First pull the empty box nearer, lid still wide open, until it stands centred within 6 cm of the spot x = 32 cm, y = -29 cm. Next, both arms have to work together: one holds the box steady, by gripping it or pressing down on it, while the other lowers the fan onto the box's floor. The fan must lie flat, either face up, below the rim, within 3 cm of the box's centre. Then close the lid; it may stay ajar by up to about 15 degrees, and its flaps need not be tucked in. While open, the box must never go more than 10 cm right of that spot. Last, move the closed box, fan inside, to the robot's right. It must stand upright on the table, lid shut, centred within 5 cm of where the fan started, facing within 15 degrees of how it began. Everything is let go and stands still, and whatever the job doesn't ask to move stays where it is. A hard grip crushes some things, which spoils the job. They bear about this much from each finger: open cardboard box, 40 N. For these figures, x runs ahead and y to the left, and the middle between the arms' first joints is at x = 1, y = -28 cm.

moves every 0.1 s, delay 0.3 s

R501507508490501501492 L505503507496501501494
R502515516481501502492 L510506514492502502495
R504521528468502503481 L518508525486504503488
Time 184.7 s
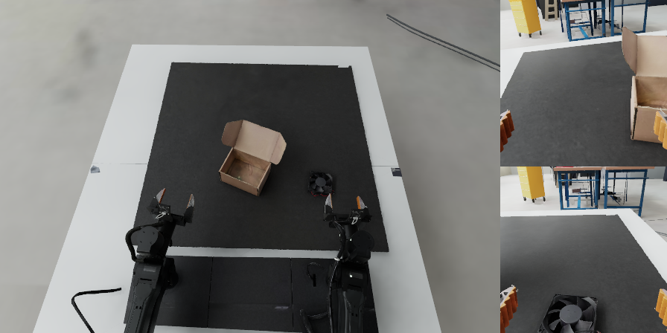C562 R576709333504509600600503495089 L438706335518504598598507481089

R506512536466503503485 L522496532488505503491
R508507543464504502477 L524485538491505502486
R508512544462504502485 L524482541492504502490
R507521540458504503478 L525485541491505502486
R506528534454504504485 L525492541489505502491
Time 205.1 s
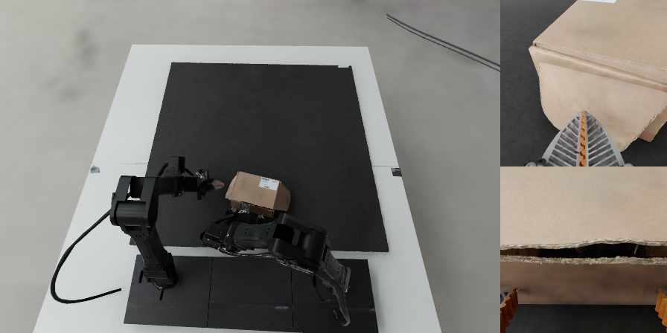C562 R497746333521557579597500474090 L471738355592536514515500401000

hold
hold
hold
hold
hold
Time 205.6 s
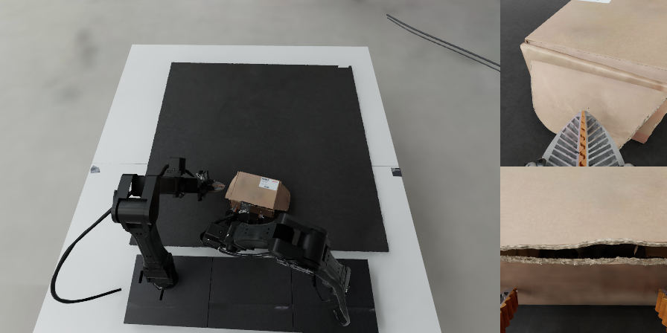C562 R497746333521557579597500474090 L472739354593534513514498401000

L509503499
L517506497
L522508495
L523509496
R509501499499500500500 L525506504499497502500
R518501499498500500500 L529504510499496502500
R533501502495500501500 L539502515500496502500
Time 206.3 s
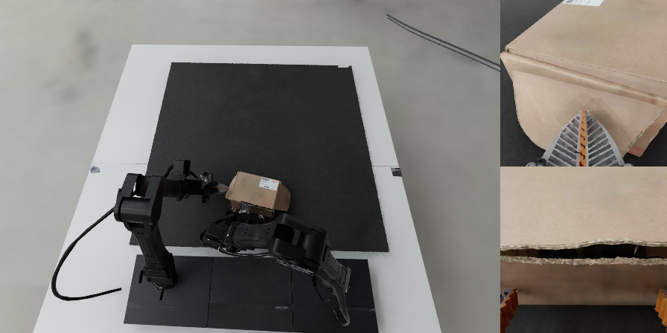C562 R497746333521557579597500474090 L478741352594533510511498401000

R539498507494500503500 L547503517499496502500
R541498510492499504500 L551501520499495502500
R540500513491498504500 L552498524500494501500
R538503513491496504500 L552497525501494501500
R537504513491495504500 L552497525501494501500
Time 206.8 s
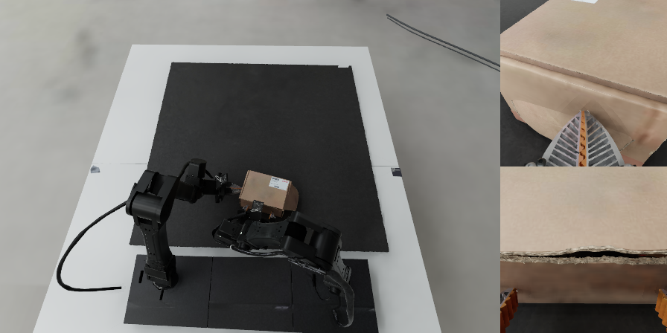C562 R512746334524560576596498471090 L493743354593534508510497401000

R537504514491494504500 L552497524500494500500
R536503517492494504500 L552498522500494500500
R535502519494494504500 L552498521500494500500
R535501520497493503500 L553498520500494501500
R536501521498493503500 L554497519500494501500
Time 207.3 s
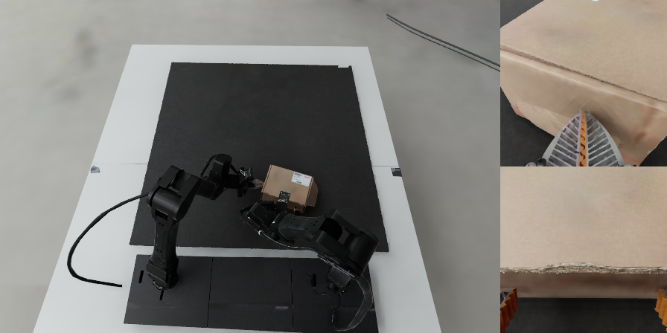C562 R536746340526569568594497467090 L516743361593535509510498401000

R535499522500493503500 L554498518499495501500
R528497520501493503500 L548500516498495501500
R522496518502492503500 L541501514498495501500
R513496515502491503500 L532503511498495502500
R508496513502491503500 L526502510498495501500
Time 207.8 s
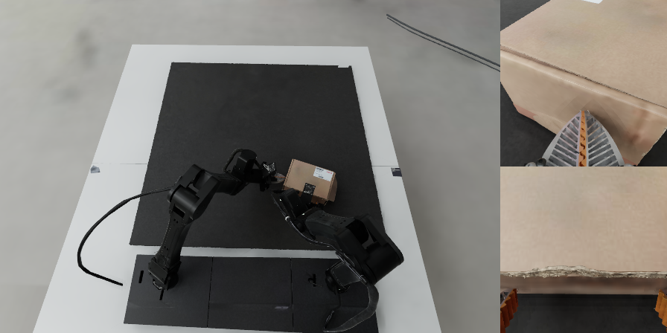C562 R555748346528572564593496464090 L535742367593534510511500401000

R506496513503492503500 L524502507498496501500
R505496512503493504500 L524503506498496501500
R503496511503493504500 L521503504498496502500
R500495511503493504500 L518502503498496502500
R491491503502494504500 L504499505499496501500
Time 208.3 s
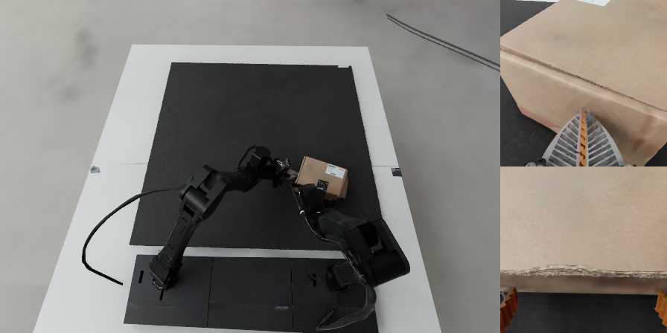C562 R565748348527572564593496465090 L545742370593534511512499401000

R485489495501495504500 L494497508499497501500
R481480484499496504500 L482492512499497501514
R479476475496498504500 L472485515499497501507
R482461470495499503500 L467476518500497500526
R486448471496500502500 L466462518502497499519
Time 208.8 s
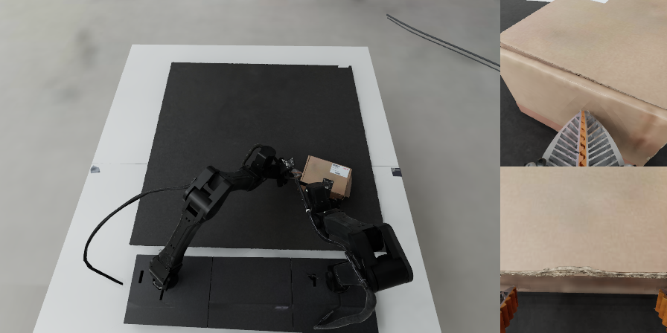C562 R566744348524572565594498467090 L548743370593536510512498401003

R490450476496501502500 L472449516505499497538
R494461477495501500500 L475445512506500497526
R498485481493501499500 L475449510505500498539
R499498487493500499500 L473455509503500499526
R498500494496500500500 L476463507502500499525
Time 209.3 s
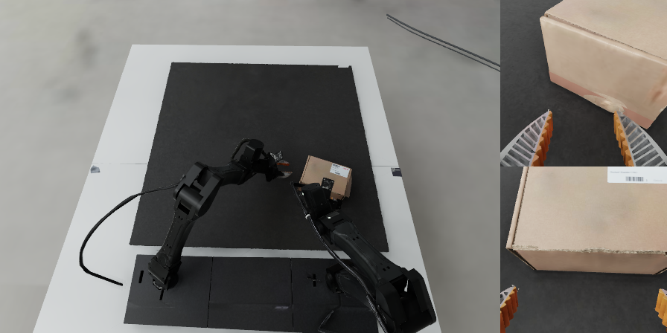C562 R560724340521571567594502467090 L535737376592537512515495401053

R495497499 L481468505502500500512
R493495502 L489475503503500500506
R492494504501498503500 L495478501503500499500
R493494504502498503500 L498478502504499499500
R494497503 L498477503505499498500
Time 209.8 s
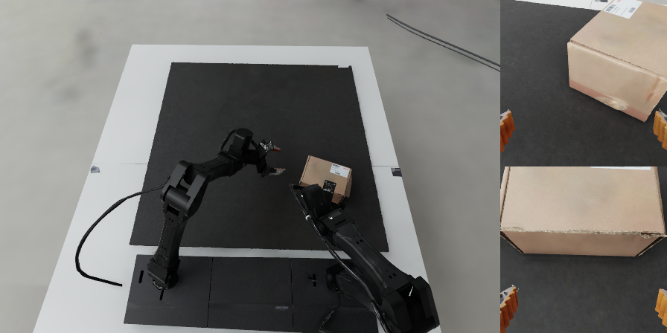C562 R562725336525575561594497466090 L527729379592537511514494401090

R495499502 L498477504505498498500
R496499502 L499476504505498498500
R497499502 L499479504505498498500
R498499502 L498487504503498499500
R498499502 L498497503
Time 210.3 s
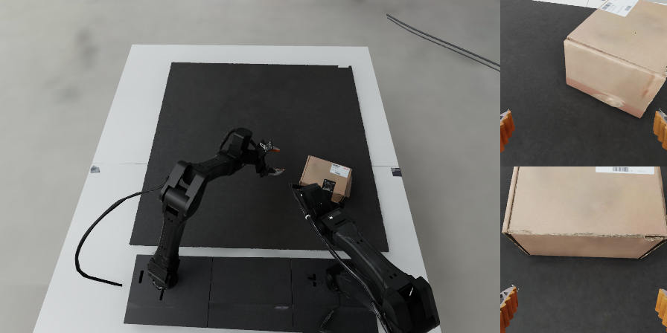C562 R560724336523575562594499467090 L527725379593536511513496401090

L498504503
L499505503
L500503502
L500503502
L500503501
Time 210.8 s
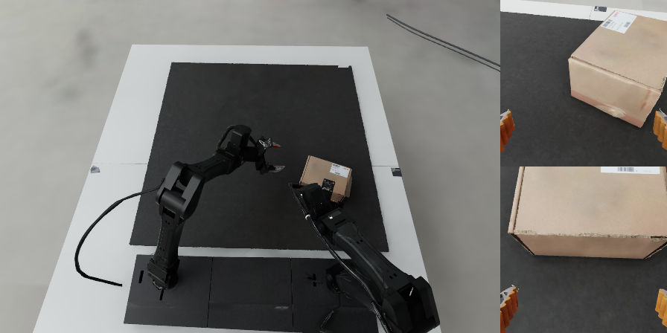C562 R560724337522575563594500467090 L527723379593535512514498401090

L500503500
L500503500
L500503500
L500503500
L500503500
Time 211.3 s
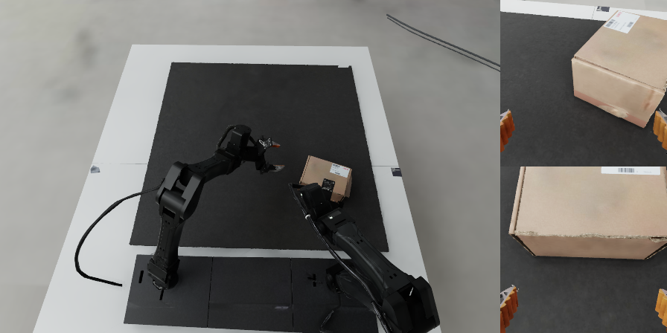C562 R560724337522575563594500467090 L527723380593535513515499401090

L500503500
L500503499
L500503500
L500503500
L500503499
L500503499
L500503499
L500503499
L500502499
L500503500
L500503499
L500502500
L500502500
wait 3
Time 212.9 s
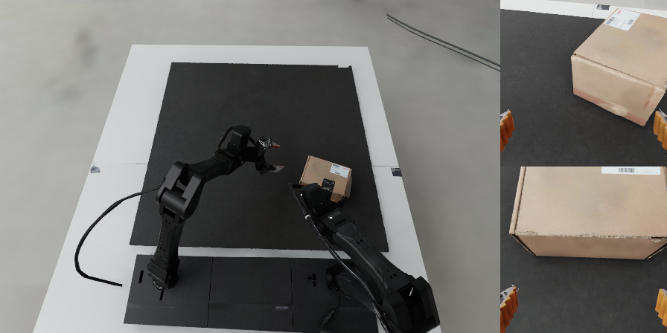C562 R560724337522575563594500467090 L526724379593536513515498401090

done
